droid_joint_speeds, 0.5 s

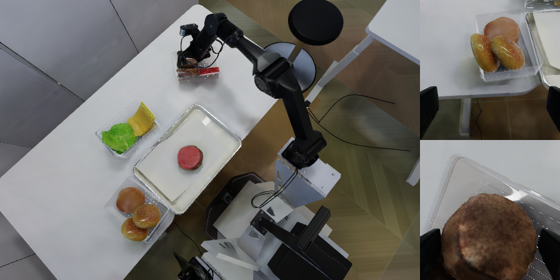R joints -8 141 -127 28 64 -3, 572 -271 45, 35 34 -87, -14 -90 -41, 92. L joints -5 0 -27 4 68 -5, 95 289 168, 80 3 -61, 0 -100 -6, 100. Camera 161 42 759, 16 -18 -97, -73 -68 1

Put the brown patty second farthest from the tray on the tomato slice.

[0.00, -0.03, -0.06, -0.02, 0.08, 0.05, 0.19, 0.00, 0.00, 0.00, 0.00, 0.00, 0.00, 0.00]
